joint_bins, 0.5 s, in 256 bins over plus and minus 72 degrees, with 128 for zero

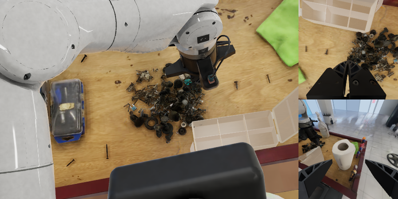R joints 12 56 -7 -129 55 31 48, 262 -408 232, 76 31 -58, 39 -92 2, 89. L joints 158 95 -134 -81 -26 -14 -49, 397 -57 56, 0 -3 -100, -16 99 -2, 3. Camera -3 -14 869, 42 9 -90, -13 -98 -16

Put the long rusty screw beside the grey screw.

128 128 128 128 128 128 128 253 131 132 124 132 135 123 124 0
